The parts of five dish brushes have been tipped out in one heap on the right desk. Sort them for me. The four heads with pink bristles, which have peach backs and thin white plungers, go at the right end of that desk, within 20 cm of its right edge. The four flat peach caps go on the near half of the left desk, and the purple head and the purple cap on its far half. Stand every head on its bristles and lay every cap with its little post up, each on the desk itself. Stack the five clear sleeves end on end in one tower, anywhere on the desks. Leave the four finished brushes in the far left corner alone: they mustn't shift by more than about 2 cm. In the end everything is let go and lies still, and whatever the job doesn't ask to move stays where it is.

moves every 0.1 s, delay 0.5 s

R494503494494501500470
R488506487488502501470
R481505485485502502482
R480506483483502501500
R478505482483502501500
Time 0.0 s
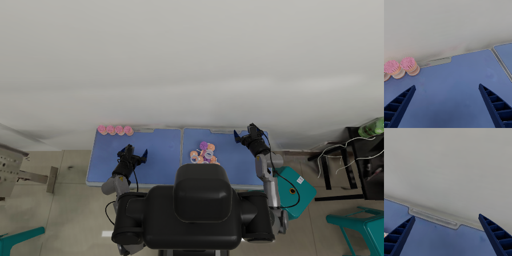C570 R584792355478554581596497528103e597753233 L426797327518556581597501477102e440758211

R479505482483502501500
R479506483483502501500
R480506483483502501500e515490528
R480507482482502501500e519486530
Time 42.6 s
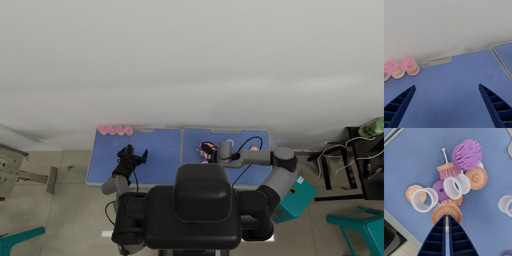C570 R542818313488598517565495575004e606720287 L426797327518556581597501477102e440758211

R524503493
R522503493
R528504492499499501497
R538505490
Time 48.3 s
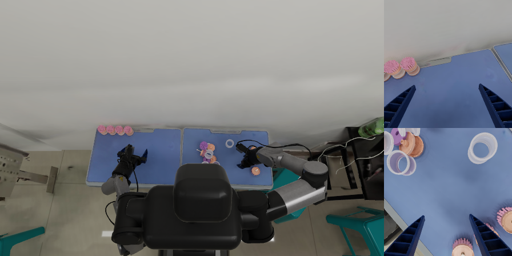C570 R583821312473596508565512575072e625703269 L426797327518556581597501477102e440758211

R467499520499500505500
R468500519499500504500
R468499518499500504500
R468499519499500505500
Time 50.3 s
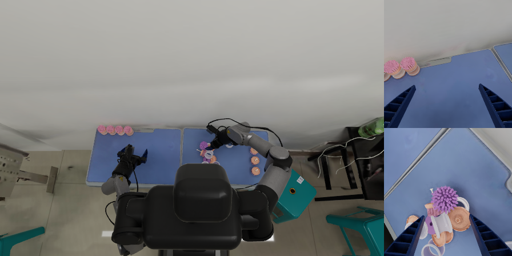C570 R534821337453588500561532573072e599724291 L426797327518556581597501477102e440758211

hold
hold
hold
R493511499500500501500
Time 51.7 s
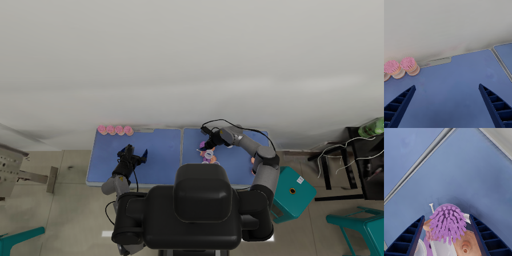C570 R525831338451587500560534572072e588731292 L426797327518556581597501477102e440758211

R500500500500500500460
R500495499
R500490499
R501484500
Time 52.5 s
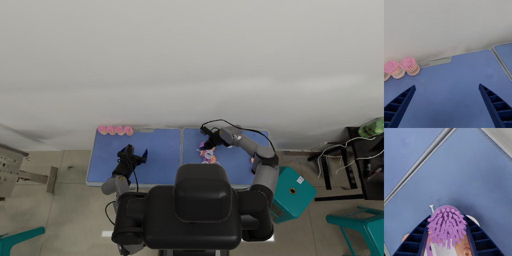C570 R525830338451587500560534572050e588731292 L426797327518556581597501477102e440758211

R501492501e504499498
Re501504497
hold
hold
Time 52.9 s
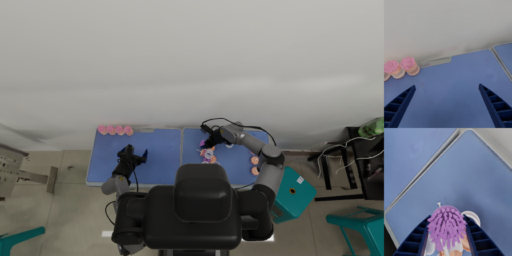C570 R525820338451587499560534572050e592727293 L426797327518556581597501477102e440758211

hold
hold
R497491496499501501490 L514499498500504495464
R494482493498502502490 L528497496500507490464
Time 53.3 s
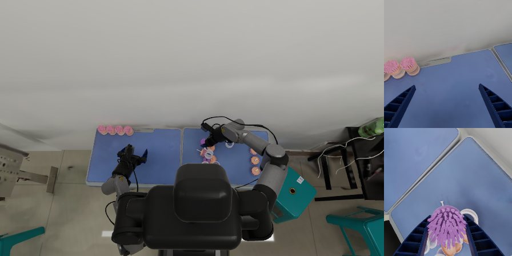C570 R525816338451587500560533573050e595724293 L426797327518556581597501477102e440758211

R496484494495505506490 L535498495500509487477e478491494
R497490497492508509490 L536498494500510487495e473490495
R502498499493507506490 L526501493499508491500
R501497499493507507490 L527500495500508491500
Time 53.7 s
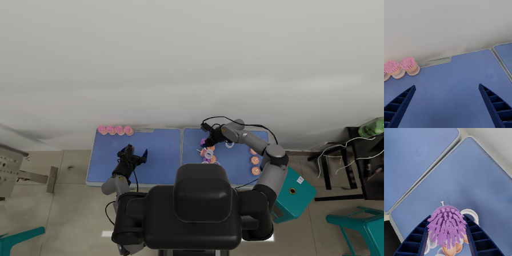C570 R525816338451587499560534572050e595724293 L427797327520556581597500476096e440758210

R496493496491508509490 L533498495500509488500
R499495497493507507490 L528498497500507490500e487497504
R498494497493507507490 L527498497500507490500e487497505
R497493495491508509490 L533498494500509488500
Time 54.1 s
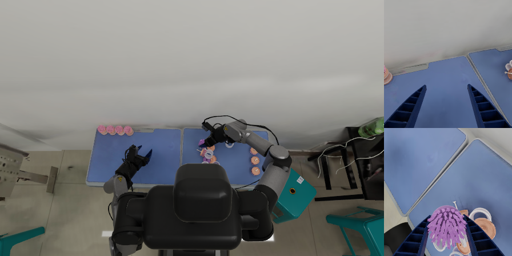C570 R523810335444583496562545564050e598724291 L440796326539550578592484464067e433756209

R498495496493506507490 L528498496500508490500
R498495496493507507490 L528498497500508490500
R496492496491508509490 L533497496500509488500
R499495496492507506490 L528497497500507490500e497503509
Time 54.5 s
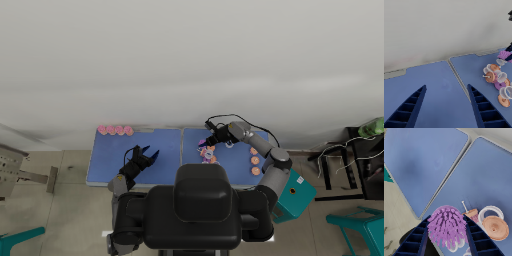C570 R521808334435575493562559552050e598726289 L452794325554542573584471455067e431756211

R498495497493507506490 L528497497500507490500e497503511
R497492496491508509490 L533497495500509488500
R499495496493507507490 L528497496500507490500
R498495496493507507490 L528497497501507490500
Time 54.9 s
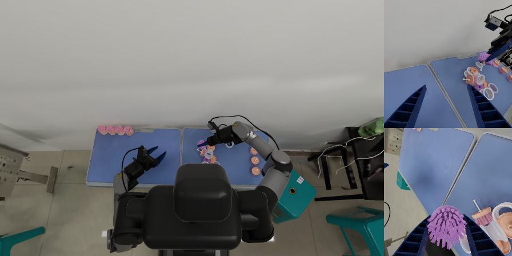C570 R520804332425566492559571538050e599729287 L464794323568532566572459445067e430757214

R496492495491508509490 L534496495501509488500
R498495496492506507490 L529496497500507490500e501504517
R498495496492507507490 L528496497500507490500e500504518
R497492496491509509490 L532498495500510488500
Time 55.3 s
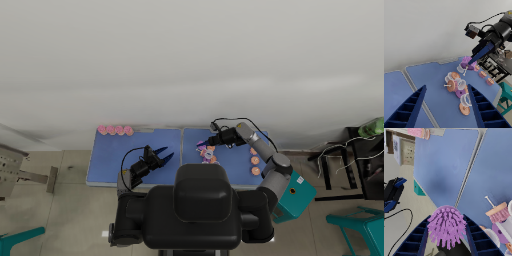C570 R518802330418557492554581523050e600731284 L477792321579520558559449437067e430759219

R498495496493507507490 L528497496500508490500
R498495496493506506490 L527496498500507490500
R496493497493507507490 L528496496500507489500
R497495496493506507490 L527496497500507490500e503502524
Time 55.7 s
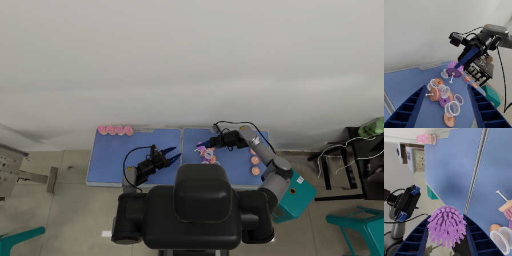C570 R517799328412547494546588508050e601734281 L488791320587507549544442431067e433761225

R499497497496504504490 L516498499500504494500e494499517
R498495497494506506490 L506502499
R496491496490509510490e500512481 L502501499
R496492494489510510490
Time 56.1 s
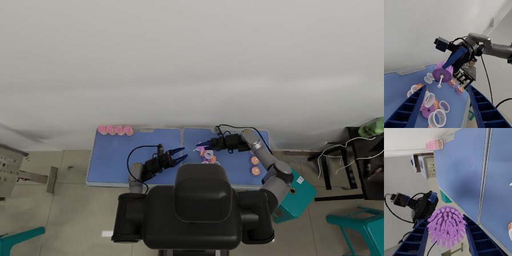C570 R516796326407537499537593493050e602737276 L500790319592493539526437427067e436763234

R496492494491508509490 Le491498503
R498494495493506507490 Le489497504
R499497498496504504490 L501501498
R499497499497504503490
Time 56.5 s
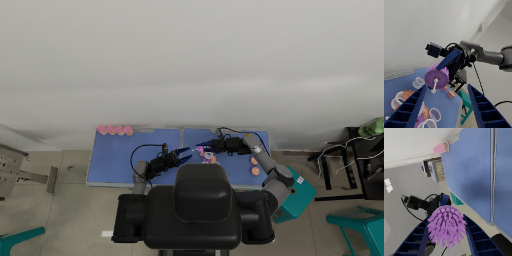C570 R515793325404528504527594481050e603739272 L505789318593485534518436426067e436764239

R498496499496504504490
R498496497495504505490
R498496498495504505490
R498497498495504504490 Le494498503
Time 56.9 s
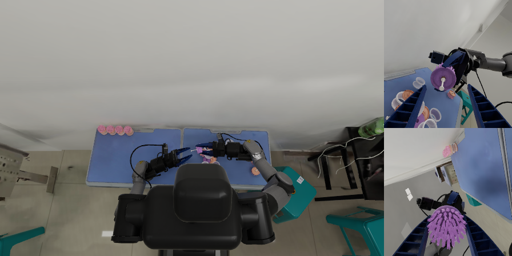C570 R513790323402518511514593467050e603743265 L505789318593486535518435426067e433763240

R499498499497503503490 Le493498504
hold
hold
hold
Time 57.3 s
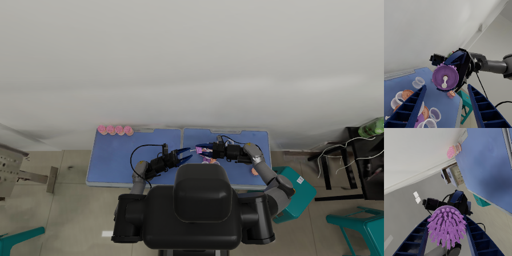C570 R513788322402513515507592461050e603744262 L506789318593486534518436426067e433763240

hold
L507498503
L513497505500501501500
L515496505
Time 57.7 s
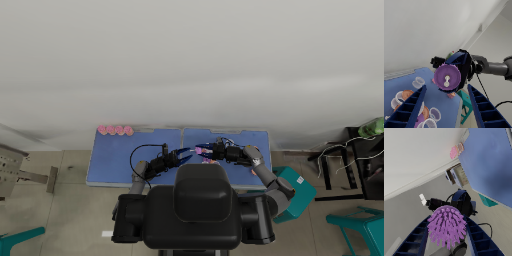C570 R512788321402511517502590457050e603745260 L506789318593486534518436426067e431762241

L511497504
L509498502
L508499502
L507499502
L506499501
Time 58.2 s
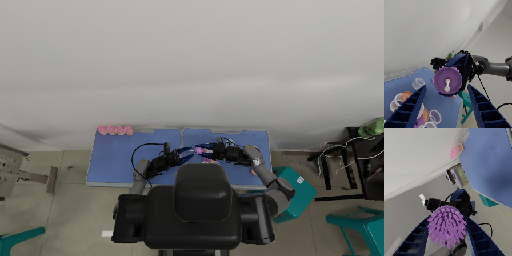C570 R512788321402511518502590457050e603745260 L508788320593486534518436425067e432763242

L506500501
L506499501e498499504
L506499501e497499505
L504501500
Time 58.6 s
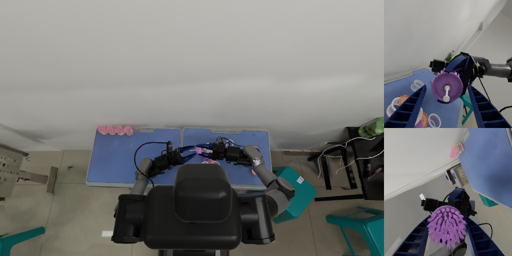C570 R512788321402511518502590457050e603745260 L512787321593486534518436425067e433763243

L502500500500500500460
L500500500500500500460
L500500500500500500460
L500500500500500500460
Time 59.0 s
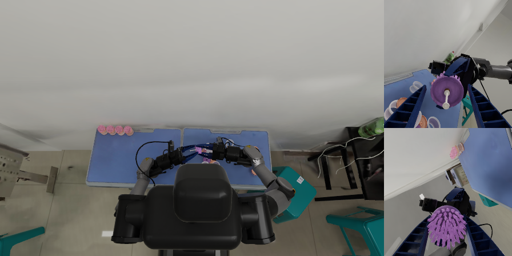C570 R512788321402511518502590457050e603745260 L514787322593486534518436425067e434763244

L500500500500500500460
L500500500500500500460
hold
hold
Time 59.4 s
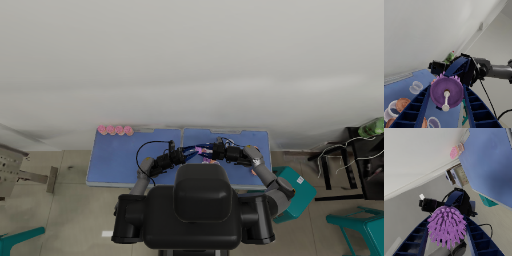C570 R512788322402511518502590457050e603745260 L515787322593486534518436425051e433763244

hold
hold
R500500500500500500517
R500500500500500500517
R500500500500500500514
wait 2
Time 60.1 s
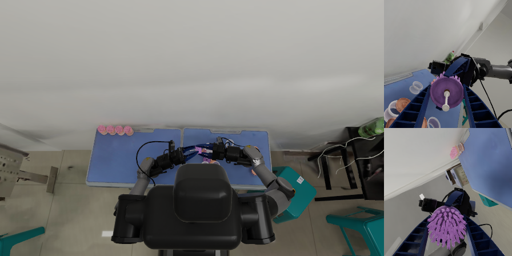C570 R512788322402511518502590457050e603745260 L515787322593486534518436425051e433763244

hold
hold
R509499498 L492504500500500503490
R518498496 L483509500499500507490
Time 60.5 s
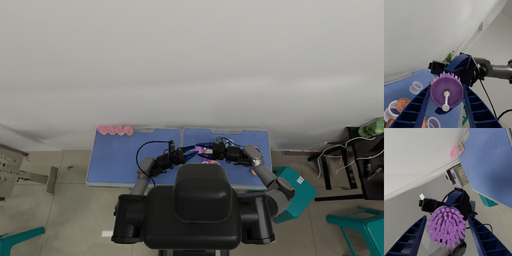C570 R512788322402511518502590457066e604745260 L515787322593486534518436425051e433763244

R529498495 L480515505498500512490
R535498494 L483517509498500516490
R526500496 L490510507499500511490
R511501499 L490511507499501512490
R502500500 L487517509497501517490
L483517512498500519490
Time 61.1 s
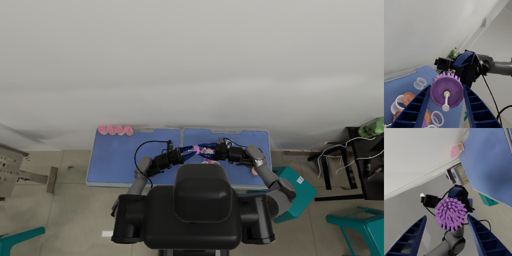C570 R517787320402510517502590457066e605744259 L510790322594494534522436426051e429761244

L484517511498501519490
L484518511498501519490
L484518513499501519490
L484518511498501519490
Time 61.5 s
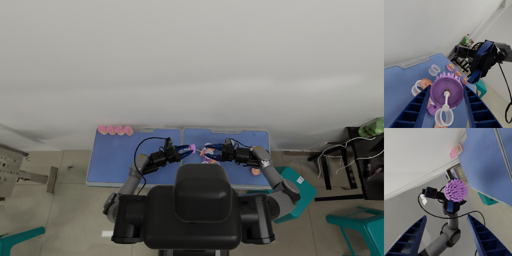C570 R525786319402510518502590457066e608742257 L505796326593514534535439429051e421757246

L483517512498501520490
L483517512499502520490e495483525
L484517513499502519490e501488523
L484517512498501518490
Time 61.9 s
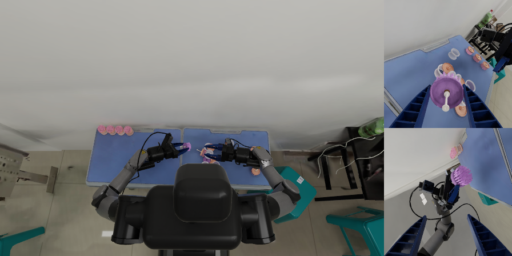C570 R525786319402510518502590457066e608742257 L497804331585541533551447432051e411750254

L483517513498501519490
L482518513498500520490
L484517514498500519490
L485517513497501518490
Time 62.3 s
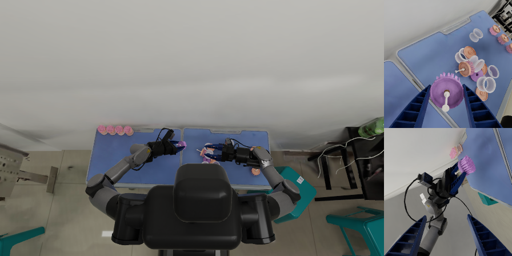C570 R525786319402510518502590457066e608742257 L490812336570564530564461434051e406741265

L484517513497501519490
L486514511498500519490
L489512510498500519490
L493513507498501512490
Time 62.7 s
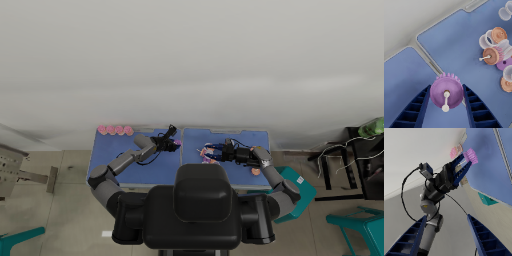C570 R525786319402510518502590457066e608742257 L482819340550583526573477436051e410738274

L497513505499501504490e514507502
L495513503e508508498
L497511502500499501490
L497508502
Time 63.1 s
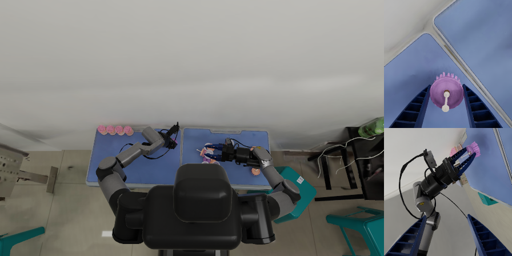C570 R525786319402510518502590457066e608742257 L475826345525594522577494436051e417738282

L499507500
L499507499
L500507498
L500507498
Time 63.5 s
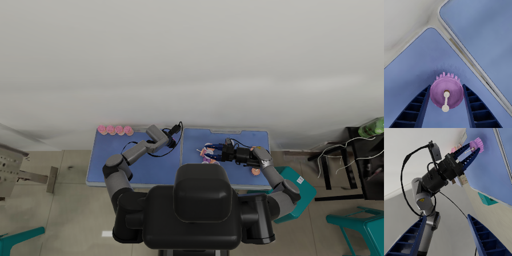C570 R525786319402510518502590457066e608742257 L473831347518596520576499436051e423739285

L500507499
L500505499
L500503499499500501516
L500501499499500501516
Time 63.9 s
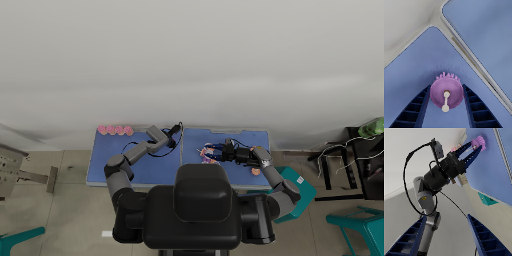C570 R525786319402510518502590457066e608742257 L473834347517596520577500436051e425740285

L500500499500500500513
hold
hold
hold
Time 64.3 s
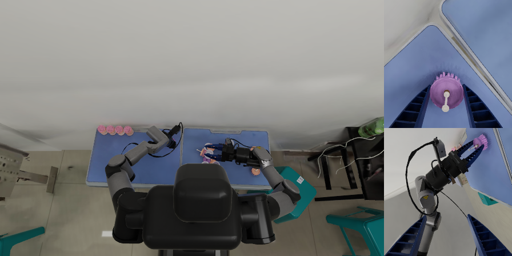C570 R525786319402510518502590457066e608742257 L472836347517596520577500436051e426741285

hold
hold
hold
hold
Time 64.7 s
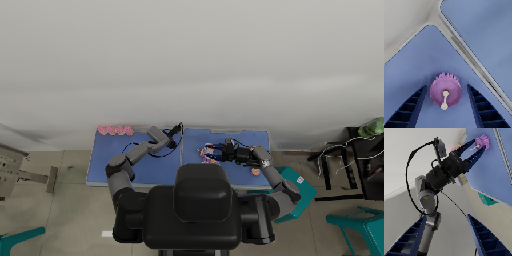C570 R525786319402510518502590457066e609742257 L473836347517597520577500436065e425741285

hold
R512500498502499495500 L499486499
R524500497505497491500 L499472499
R531501498506496489500 L502464500500501500507
R531501497507496489500 L507462499501501500507
R525499498506497490500 L507469500
R524499497505497490500 L518482497502502498500
R527501497505497490500 L530490493504502496500
R527501498505497491500 L533494491504503496500
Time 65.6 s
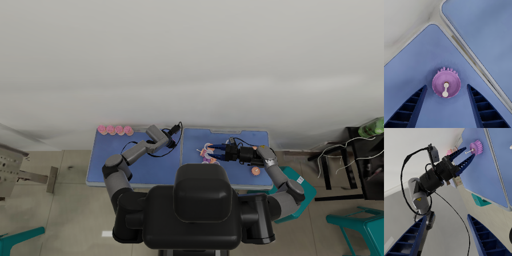C570 R531787319403518516511592461066e613738257 L472829346516597519577500436066e422739285

R526500497505496491500 L533498489504504496500
R527500497506496490500 L535499490505504495500
R527500498506497490500 L536500488505504495500e510517491
R527501497506497490500 L535501489505504495500e512517490
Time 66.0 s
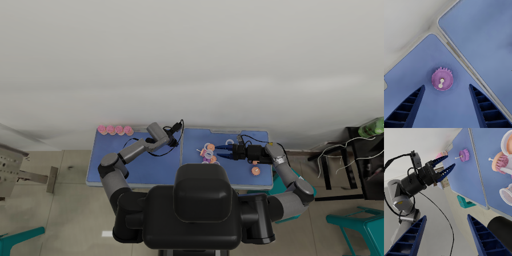C570 R543787318406531513526592470066e619730257 L477818345518596522576500435071e420736286

R528501497506497489500 L536500489504504494500
R527501497505497490500 L535500490504504495500
R515500498503498494500e503495496 L536500488504504496500
R504500499 L537500488504504496500
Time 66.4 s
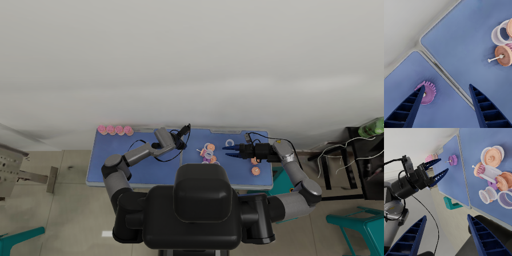C570 R554787318410542512539590480066e623723256 L491817342525593528573501432071e423739285

R498499500 L536500489504503495500
R498500499 L535501489506504494500e515516487
L532503489507505494500e513516485
L529503489505504494500
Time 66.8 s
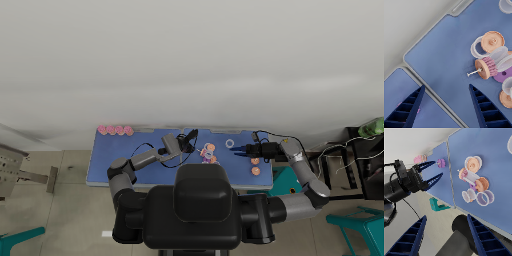C570 R565787317416553512552585488066e626717254 L505817339532589533569502428071e428745282

L517502493503503497500
L513506495
L512509497
L513509495
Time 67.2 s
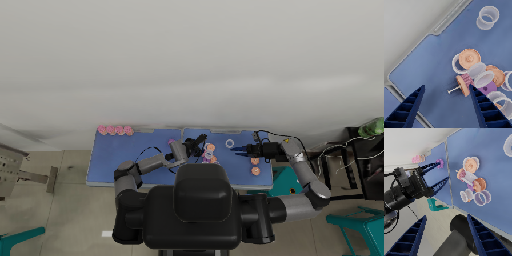C570 R565787317417554512553584489066e626717254 L520817336541583539565503424071e434750279

L509508497
L508506497500500499500
L506505498
L505504497
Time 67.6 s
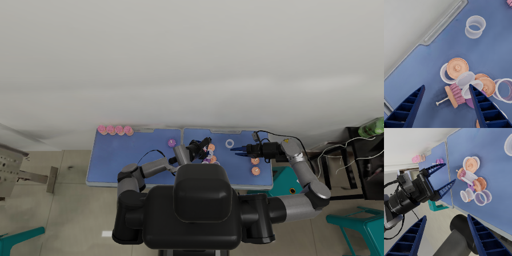C570 R565787317417554512553584489066e626717254 L527819334545579541563504422071e437753276

L505504498
L505504498
L505504498e502497505
L505503498e502496506
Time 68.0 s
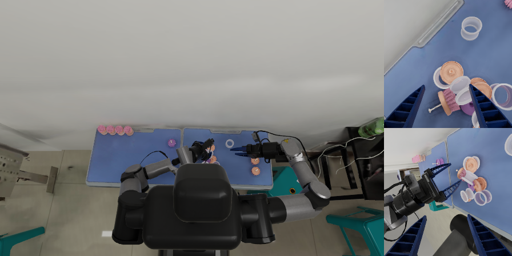C570 R565787317416554512553584489066e626717254 L531821333546579541563504422071e441754276

L502501500
hold
hold
hold
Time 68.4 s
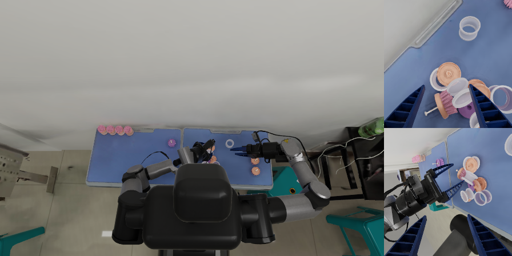C570 R565787317417554512553584489066e626717254 L532823332546579541563503423071e443755276

L502501504496501500460
L504503507492501501460
L507506512492500501474
L510509512493500501493
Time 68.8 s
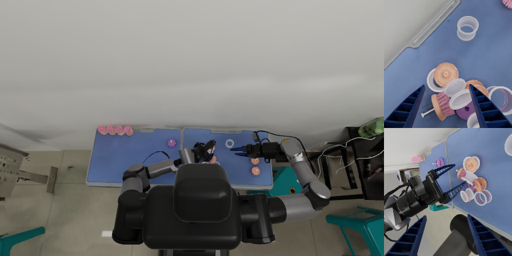C570 R565787317417554512553584489066e626717254 L533823332546579541563503422071e443754277

L509511510496500501500
L509510507
L507509504
L506508502
